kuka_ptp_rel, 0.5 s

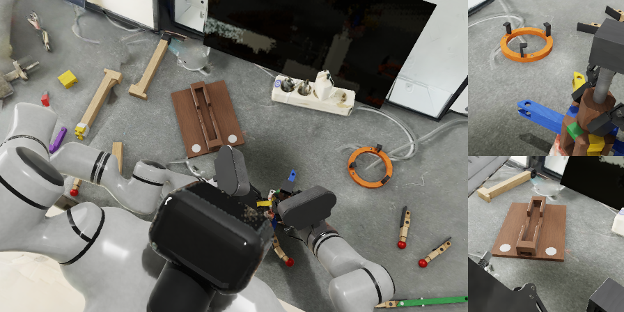R joints 6 103 -130 -115 -151 -50 174, 294 -19 106, 43 56 -71, 80 -59 1, 26. L joints -17 -95 155 109 177 38 139, 267 16 58, 42 -52 -74, -78 -62 -1, 12. Camera 2 -65 1013, 32 19 -93, 51 -86 0

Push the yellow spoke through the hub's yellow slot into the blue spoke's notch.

R: PTP_REL {A1 0.02, A2 -0.08, A3 -0.05, A4 0.06, A5 0.08, A6 -0.05, A7 -0.03}
R: GRIP(0.0)
L: PTP_REL {A1 4.10, A2 -3.52, A3 -4.82, A4 -2.06, A5 -5.99, A6 0.51, A7 11.86}
L: GRIP(0.0)
